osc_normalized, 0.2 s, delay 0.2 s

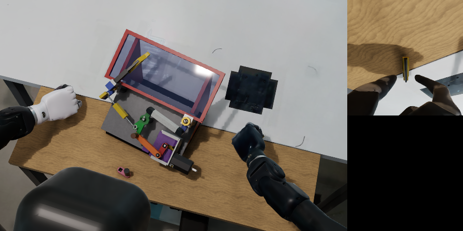R 510 -198 45, 44 -23 -87, 50 87 3, 26, tips 1 90 168, 1 138 181, -12 97 120, -32 101 120, -51 103 119. L 484 350 22, 54 36 -76, 54 -84 -1, 31, tips -13 107 156, -14 161 161, 5 116 106, 20 117 104, 41 119 105. Camera -16 -147 1315, 39 13 -91, 31 -95 0

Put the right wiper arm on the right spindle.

[0.013, -0.008, -0.036, 0.000, 0.000, 0.000, 0.28, 0.000, 0.000, 0.000, 0.000, 0.000, 0.000, 0.000, 0.000, 0.000, 0.000, 0.000, 0.000, 0.000, 0.000, 0.000, 0.004, -0.004, 0.002, 0.000, 0.000, 0.000, 0.37, 0.000, 0.000, 0.000, 0.000, 0.000, 0.000, 0.000, 0.000, 0.000, 0.000, 0.000, 0.000, 0.000, 0.000, 0.000]
